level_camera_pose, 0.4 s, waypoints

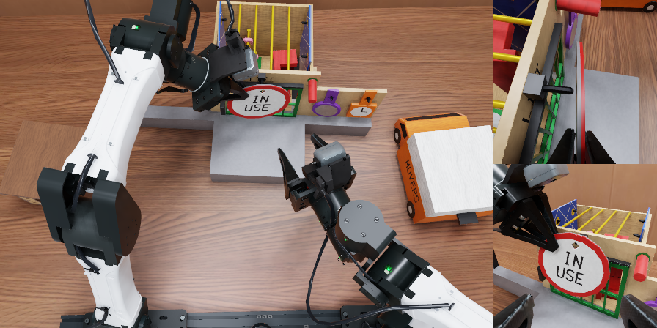R 85 643 252, -41 11 91, 91 0 41, 59. L -12 676 373, 72 69 4, 10 -4 -99, 4. Camera 893, 0 94 33, 100 0 0
R521661313459511591591500541059 L497669343572569504510496401004

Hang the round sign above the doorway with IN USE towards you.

R521661313459511591591500541060 L497668346572569505510496401000
